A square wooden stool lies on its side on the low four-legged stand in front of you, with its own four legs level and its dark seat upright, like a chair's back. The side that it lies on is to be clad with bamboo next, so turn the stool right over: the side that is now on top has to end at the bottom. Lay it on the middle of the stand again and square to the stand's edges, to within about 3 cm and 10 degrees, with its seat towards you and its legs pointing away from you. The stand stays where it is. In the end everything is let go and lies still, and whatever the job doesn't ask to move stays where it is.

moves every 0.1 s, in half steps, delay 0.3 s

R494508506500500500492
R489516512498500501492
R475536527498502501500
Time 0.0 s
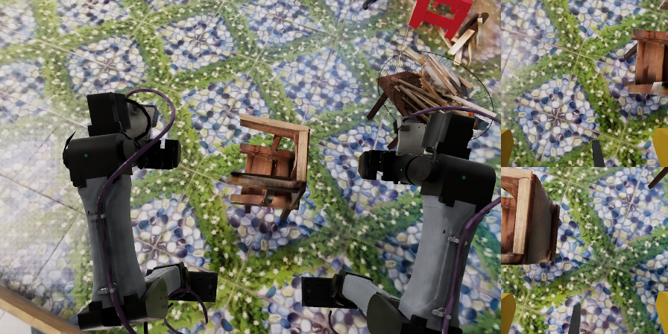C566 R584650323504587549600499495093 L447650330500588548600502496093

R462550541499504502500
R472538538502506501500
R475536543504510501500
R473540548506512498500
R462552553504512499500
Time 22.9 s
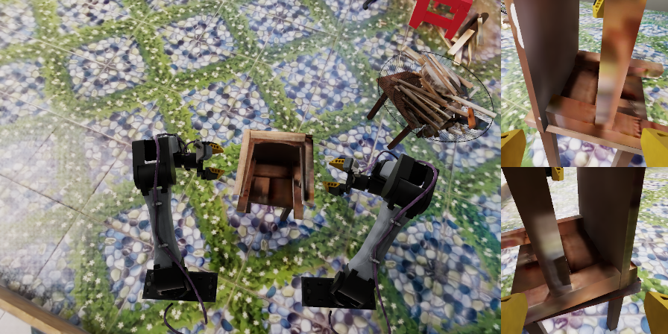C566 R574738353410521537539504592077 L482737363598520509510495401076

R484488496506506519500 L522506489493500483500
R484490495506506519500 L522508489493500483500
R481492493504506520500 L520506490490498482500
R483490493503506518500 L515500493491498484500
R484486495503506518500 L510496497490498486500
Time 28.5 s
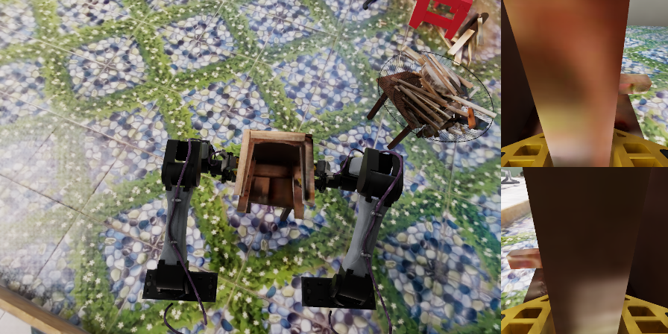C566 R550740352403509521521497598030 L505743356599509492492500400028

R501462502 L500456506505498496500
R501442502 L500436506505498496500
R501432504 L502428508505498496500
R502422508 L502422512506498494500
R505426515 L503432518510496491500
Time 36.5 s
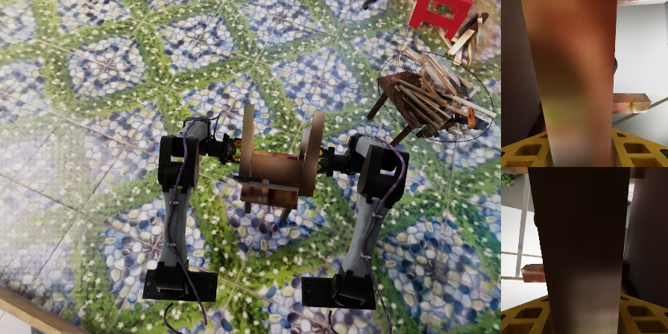C566 R550719357401510513490525404030 L506717361599506490512473596028

R496516495474498504500 L497540490470502505500
R496512493476498503500 L497536490472502504500
R498508492476498503500 L498532488474502504500
R498508492476498503500 L498530488474502504500
R497508490476496503500 L498532488474502504500
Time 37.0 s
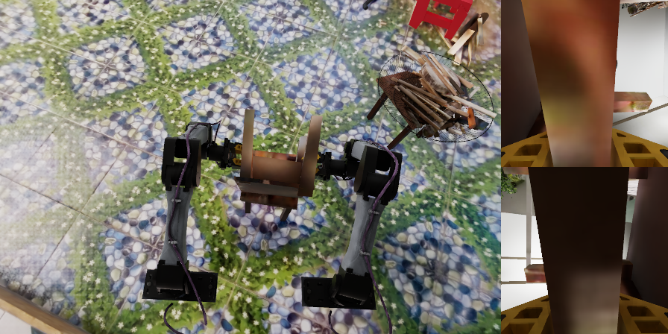C566 R550727357401508514488518402029 L506725361599506489512482597028

R498510492478496503500 L498534488474502504500
R497510490478496503500 L498534486474502504500
R496506489478496503500 L497528484475502506500
R496506487478496503500 L497526484476502505500
R495506485477496501500 L497526484476502505500
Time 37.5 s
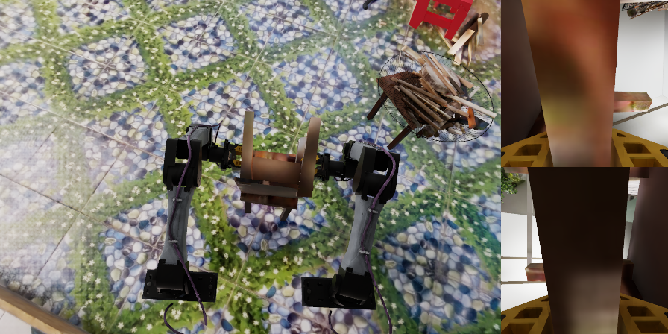C566 R550730357401508514488517402029 L506728361599506489512482598028

R497506484479496500500 L497526482476504505500
R497506484479496500500 L497526482476504505500
R497506484479494500500 L497526482476504505500
R497506482479494500500 L497524482479504506500
R497504482481494500500 L497520484481504508500
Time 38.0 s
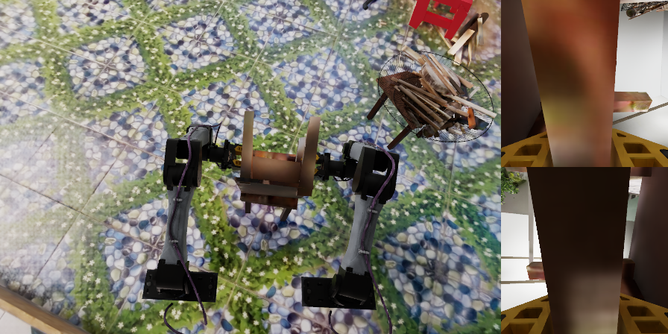C566 R550730358401507514487516402029 L506728361599505489511483598028

R497502482485492498500 L497514484483506507500
R497500482487492498500 L497514484486506508500
R497500482489492497500 L497512484490506507500
R497498482489492497500 L497512484490506507500
R497498482489492497500 L498512486492506507500
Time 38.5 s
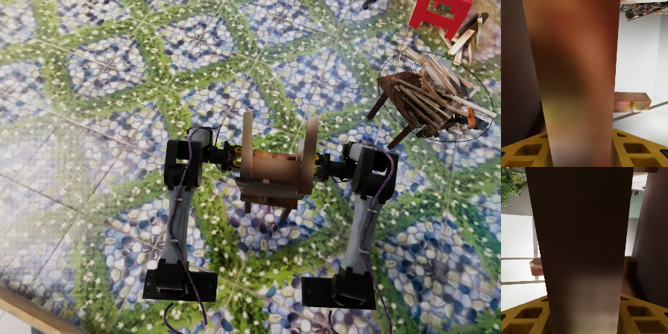C566 R550731358401506516485512402029 L506730361599504490510488599028

R497498484489492497500 L498510486494506508500
R497496484491492497500 L498510488496506507500
R498496486491494499500 L499508490498506507500
R498494488491496499500 L500504492500508508500
R498494488491496499500 L500504492500508508500
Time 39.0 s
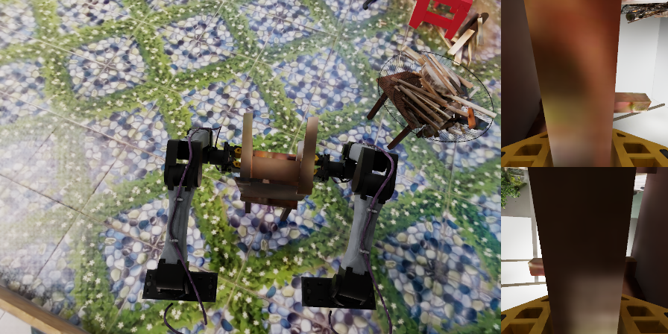C566 R550731357401507514486511402029 L506730360600503491509491599028

R496494489491496499500 L500504492502506506500
R496494489491496499500 L500504492502506506500
R497494490491496499500 L500504492502506506500
R497494490491496499500 L500502492502506506500
R497494490492496500500 L500502492503506503500
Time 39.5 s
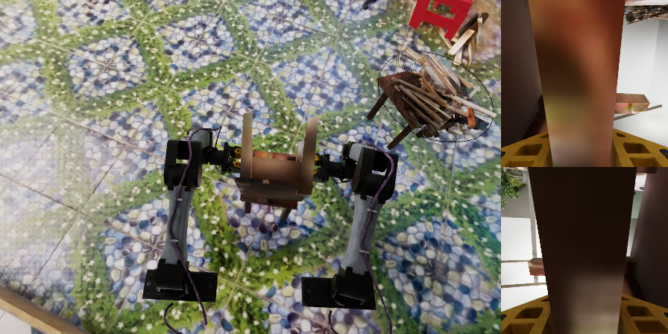C566 R550731357401507514487511401029 L506731360600503491509493599028

R497494490492496500500 L500502494503506503500
R498494492492498500500 L500502494
R498492494492500500500
R499492498494500502500
R501492502 L501504504
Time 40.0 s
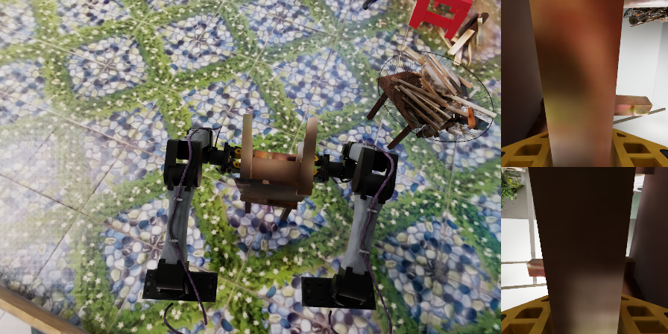C566 R550732356401508513488510401029 L506731359599506488512493599028

R500490506 L502504506501496496500
R500490506 L502504506501494496500
R500490506 L502504506501494496500
R502490506 L502504506501496496500
R502490506497504503540 L501504504501496498540
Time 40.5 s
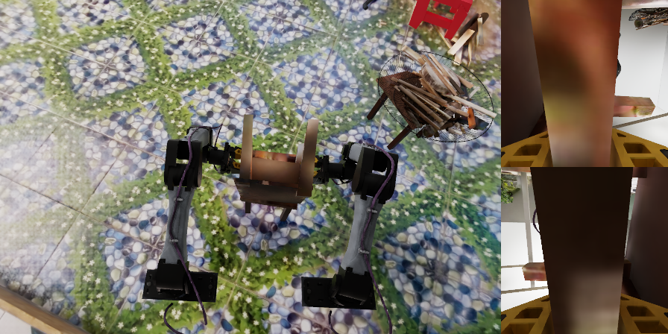C566 R550732355401509511490509401029 L505730359599508486515494599028

R500490506497504503540 L501504504501496498540
R500494506501504504528 L502504506501496496530
R500496506505504503507 L500496508499496496508
R502498506507502502500 L501494510499496496500
R501500502506502500500 L500494508497496497500
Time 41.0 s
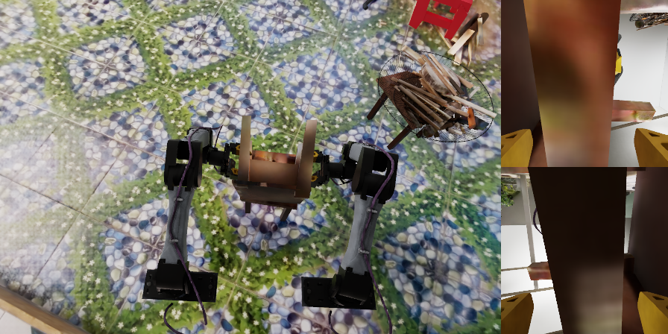C566 R550731355401509510490504401070 L505732358599508486515492599068

L502494506495496497500
R499504496 L501494504495496497500
R509506495502502499500 L490496507497494497500
R520506496502506499500 L479498506498492499500
R545504497504512499500 L457500509498486499500
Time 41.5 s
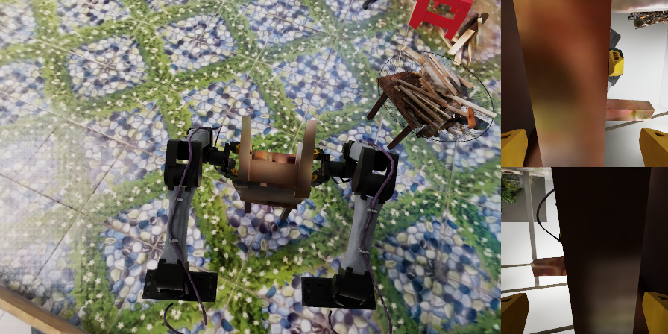C566 R550730356401508512489506401074 L505731359599507486514491599073

R566502497504518499500 L437500513498482501500
R556500500508516498500 L447498510500486500500
R549498497508514498500 L451492511506488500500
R539496497510510497500 L461486508509490501500
R537496497511510495500 L462486505507490502500
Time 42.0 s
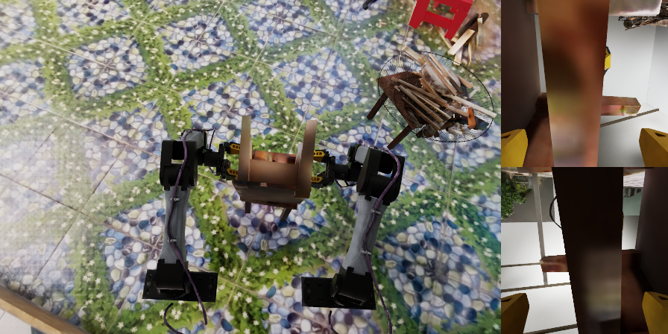C566 R556731355402508518482504402075 L499733360600506493507495600073

R534496496511510495500 L467486502507492502500
R535496498511510495500 L466476511513492502500
R527500506515506493500 L473468514515494502500
R521506506515504493500 L480468510515496502500
R520506504515504493500 L482468510513496502500
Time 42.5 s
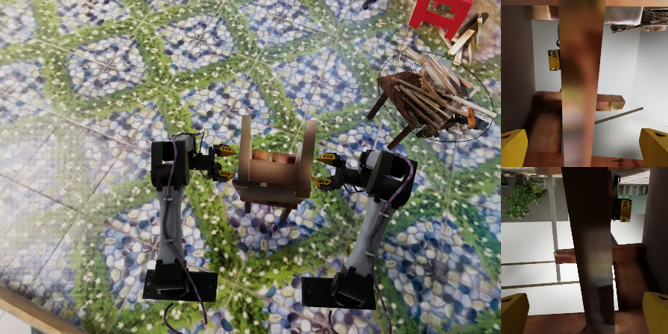C566 R564730354404507526474501404075 L492735360600506501499498600073

R524506503513506494500 L480468508513496502500
R526506503513506494500 L475468508511494503500
R523506501512506492500 L478466509513494502500
R515506500512502492500 L484466509513496502500
R509506501512500492500 L491464511516500504500
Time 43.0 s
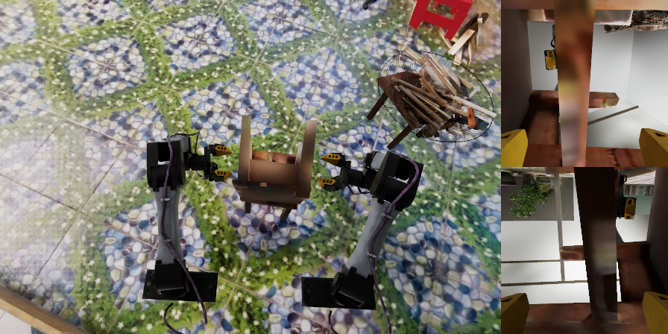C566 R567730354405507530470502405075 L488736361600505504496497600073

R508508506516500491500 L495464512514500504500
R508508506516500491500 L495464512513500502500
R508508506516500491500 L495464510513500502500
R508508506516500491500 L495468510513500502500
R508508506516500491500 L496476507509500501500
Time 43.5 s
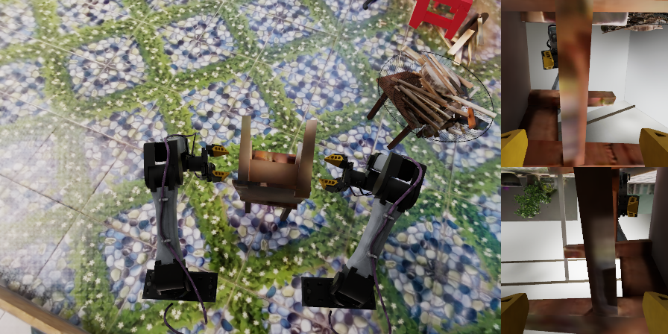C566 R569729353405507532468501405075 L486736361600506506494497600073

R506508506514500492500 L497488503
R504510505512500492500
R501510502509498495500 L501504496
R501510502505498496500 L501506496
R500508500 L501504496
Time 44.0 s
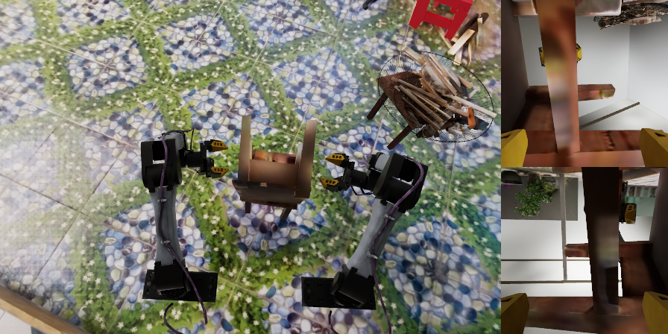C566 R570729353406507532468505405075 L486731363600506507494491599073

R500508500 L501504496
R500508500 L501504496
R500506500 L501504496
R500506500 L501504496
R499506498 L501504496
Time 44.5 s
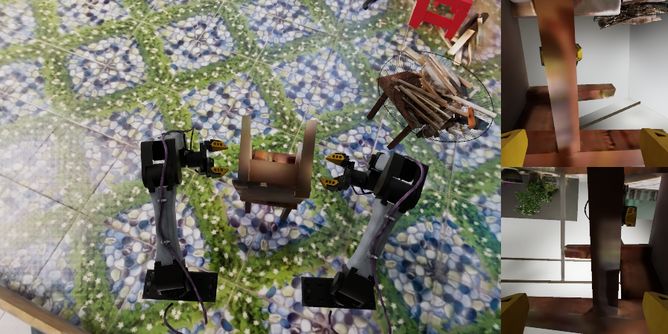C566 R570729354406508533468508406075 L486731363600506507494490599073

R497508497 L501504496
R497508497 L499504498
R497506497 L499504498
R497506497
R497506497 L499504498
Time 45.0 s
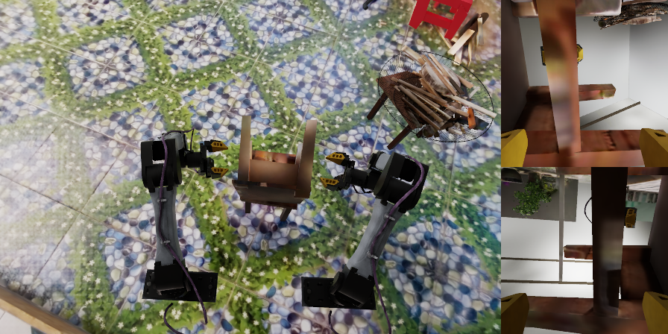C566 R570729354406508532469509406075 L486731362600506507494491599073

R497506497 L500504500
R499506496 L500504500
R497506497 L500504500
R499504498 L500504500
L500504500
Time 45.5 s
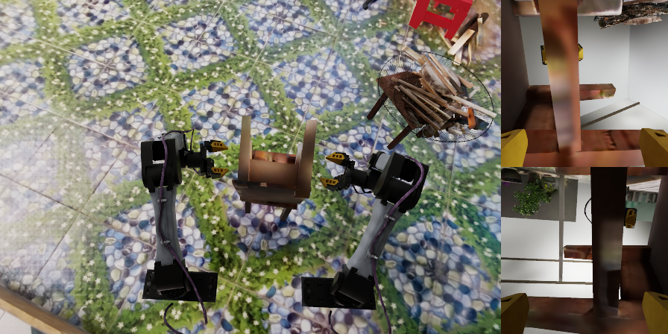C566 R570730354406508532469509405075 L486731362600506507494491599073

L500504500
L500504500
hold
hold
hold
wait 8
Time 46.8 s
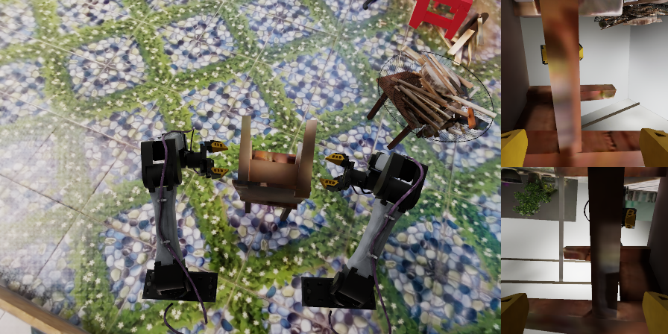C566 R570730354406508532469509405075 L486731362600506507494492599073

done
